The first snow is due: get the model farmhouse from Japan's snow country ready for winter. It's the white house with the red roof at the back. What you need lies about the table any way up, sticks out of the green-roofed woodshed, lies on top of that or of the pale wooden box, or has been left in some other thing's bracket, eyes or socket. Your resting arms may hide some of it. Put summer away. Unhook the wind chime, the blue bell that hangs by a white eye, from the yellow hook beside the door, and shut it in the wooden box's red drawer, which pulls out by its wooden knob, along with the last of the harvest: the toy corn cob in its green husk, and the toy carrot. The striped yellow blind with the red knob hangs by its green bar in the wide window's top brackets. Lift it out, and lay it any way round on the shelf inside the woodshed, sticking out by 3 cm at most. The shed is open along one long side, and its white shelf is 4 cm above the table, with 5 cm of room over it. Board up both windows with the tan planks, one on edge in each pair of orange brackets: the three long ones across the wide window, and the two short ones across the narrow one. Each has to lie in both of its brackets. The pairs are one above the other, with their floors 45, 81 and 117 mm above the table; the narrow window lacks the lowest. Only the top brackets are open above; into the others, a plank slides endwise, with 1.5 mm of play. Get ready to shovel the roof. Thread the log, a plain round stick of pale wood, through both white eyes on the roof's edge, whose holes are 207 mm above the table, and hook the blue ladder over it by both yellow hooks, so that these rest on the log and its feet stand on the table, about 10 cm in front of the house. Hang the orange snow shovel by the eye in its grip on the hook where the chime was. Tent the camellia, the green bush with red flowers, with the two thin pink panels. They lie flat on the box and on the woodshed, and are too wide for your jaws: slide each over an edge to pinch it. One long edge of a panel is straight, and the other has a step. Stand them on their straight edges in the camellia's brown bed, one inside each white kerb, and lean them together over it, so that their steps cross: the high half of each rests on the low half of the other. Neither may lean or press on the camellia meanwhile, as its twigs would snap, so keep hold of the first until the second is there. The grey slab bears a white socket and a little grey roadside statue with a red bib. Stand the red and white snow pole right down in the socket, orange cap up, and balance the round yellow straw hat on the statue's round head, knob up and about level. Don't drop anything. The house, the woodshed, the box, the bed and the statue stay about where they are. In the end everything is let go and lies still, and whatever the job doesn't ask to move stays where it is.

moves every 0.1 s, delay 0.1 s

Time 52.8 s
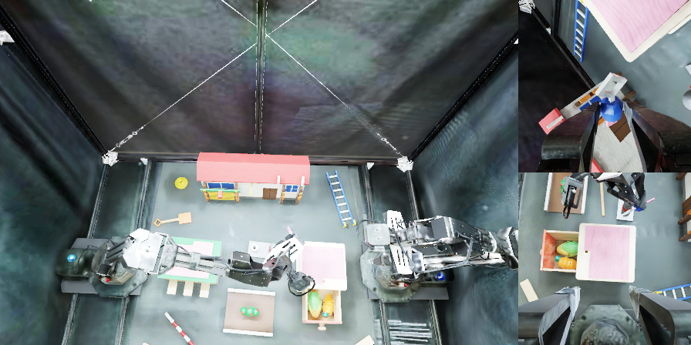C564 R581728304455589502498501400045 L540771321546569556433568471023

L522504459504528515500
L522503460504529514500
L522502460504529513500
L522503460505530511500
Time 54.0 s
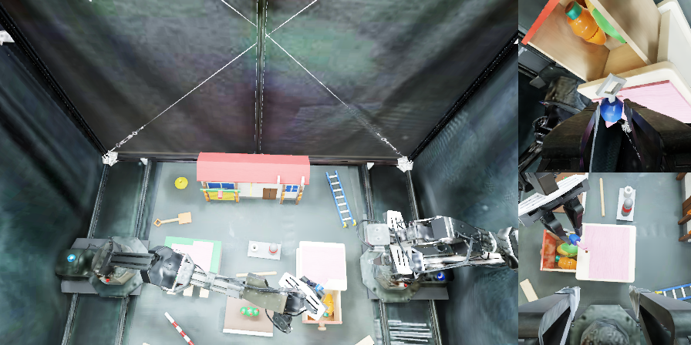C564 R581728304455589502498501400045 L557777283555582518440523577023

L517508466505528501500
L512516477502517499500
L508522488499507498500
L505523493498502498500
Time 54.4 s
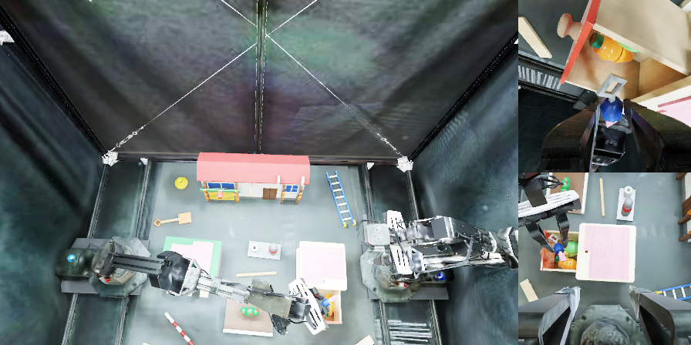C564 R581728304455589502498501400045 L561782275557582509461518590023

L503523497
L502518498
L502515498
L502509499
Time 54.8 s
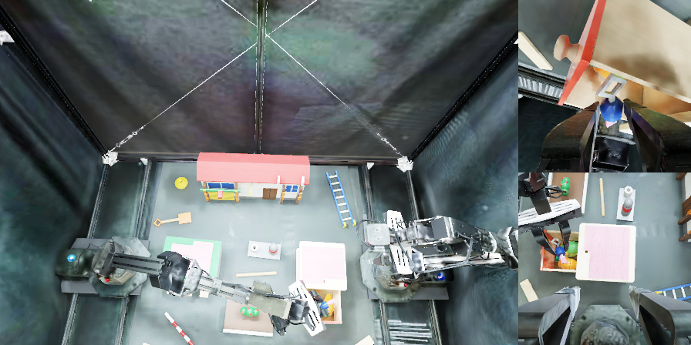C564 R581728304455589502498501400045 L561789274557582508462518591023

L502505499
L502501499
L502500499
L502500499
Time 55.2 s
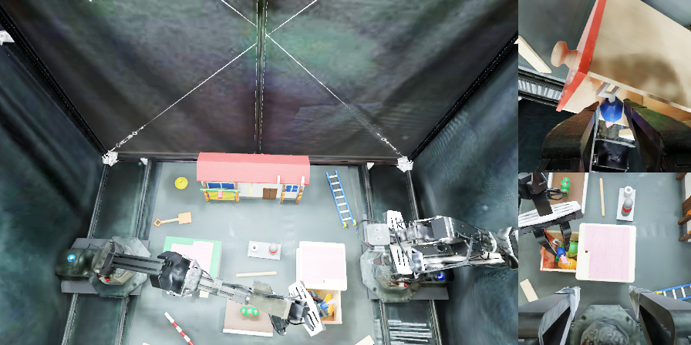C564 R581728304455589502498501400045 L561790274557582508462518591023

L502500499
L502501499
hold
hold
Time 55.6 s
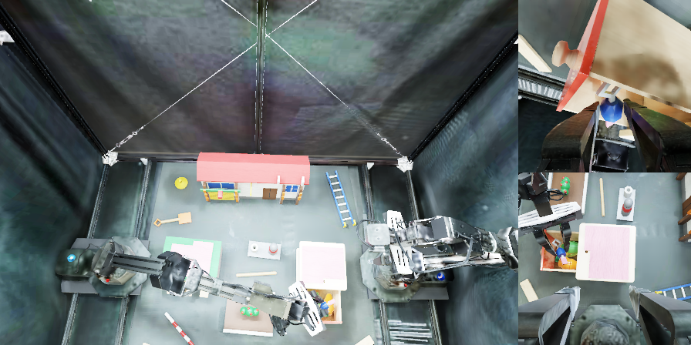C564 R581728304455589502498501400045 L561790274557582507461519590023

hold
hold
L501499500500500500514
L500499500500500500513
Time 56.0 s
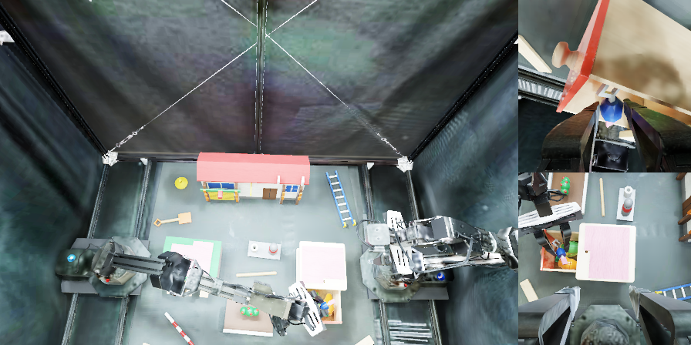C564 R581728304455589502498501400045 L561791274557582507461519590026

L495491500500500499509
L490483499
L485466498500500499506
L482452496500501499506
